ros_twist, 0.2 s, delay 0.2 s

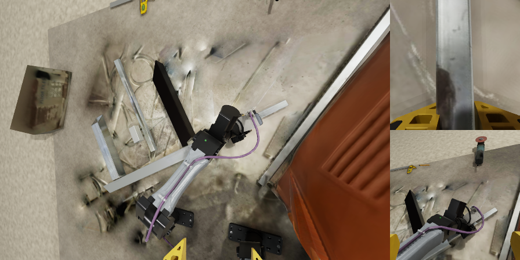R 267 -126 468, 89 12 -44, 4 -98 -18, 93. L 454 -119 13, 25 -45 -86, -87 -50 0, 20. Camera 457 -170 696, -6 36 -93, 5 -93 -36

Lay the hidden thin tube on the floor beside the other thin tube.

right_twist: {linear: {x: 0.000, y: 0.000, z: 0.000}, angular: {x: 0.00, y: 0.00, z: 0.00}}
right_gripper: {position: 0.093}
left_twist: {linear: {x: 0.063, y: -0.095, z: 0.090}, angular: {x: -0.13, y: -0.10, z: -0.03}}
left_gripper: {position: 0.009}
